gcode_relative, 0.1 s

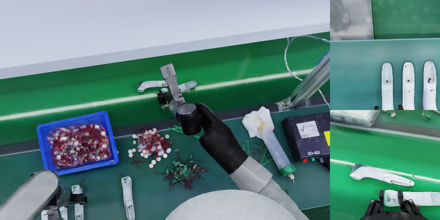R 608 -18 42, 74 17 -65, 22 -97 0, 27. L 255 330 74, -3 0 -100, -1 100 0, 38. Camera 117 62 1073, 37 -6 -93, -16 -99 0

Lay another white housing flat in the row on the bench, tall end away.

T1 G91 G1 X-5.9 Y-2.0 Z10.6 A0.0 B0.0 C0.0 S0.0
T2 G91 G1 X0.0 Y0.0 Z0.0 A0.0 B0.0 C0.0 S46.8
